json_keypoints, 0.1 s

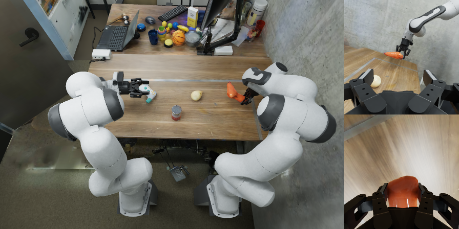R 517 -407 140, 2 23 -97, -93 35 6, 47. L 494 184 291, 10 -99 -8, -96 -12 26, 85. Camera -125 44 1156, 46 0 -89, 1 -100 1
{"right": {"points": [513.8, -435.5, 256.2, 547.9, -419.3, 137.5, 485.2, -395.6, 141.7]}, "left": {"points": [481.8, 302.5, 300.8, 443.6, 177.3, 304.4, 544.0, 189.8, 276.9]}}

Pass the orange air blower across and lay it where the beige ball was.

{"right": {"points": [527.7, -454.6, 237.5, 542.3, -444.9, 118.1, 517.1, -434.9, 118.9]}, "left": {"points": [480.2, 302.3, 300.2, 442.5, 177.0, 303.7, 542.7, 189.8, 276.1]}}
